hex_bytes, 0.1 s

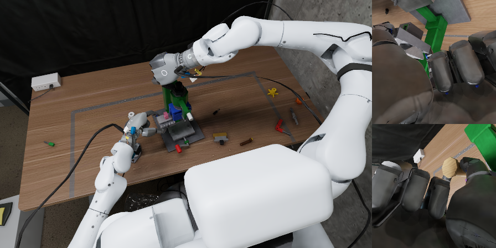R -82 612 610, -19 57 80, 97 0 23, 16, tips -59 -151 230, -57 -177 231, -30 -144 134, -9 -147 131, 10 -154 122. L -112 839 535, 60 76 27, -44 3 90, 57, tips -67 136 225, -68 208 227, -30 153 127, -9 155 124, 10 161 115. Camera 993, 0 84 54, 100 0 0

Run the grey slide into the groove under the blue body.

800800800800800800F2C8008008008008008008008008008008008008008008007F180480C800800800DCF800800800800800800800800800800800800800800800
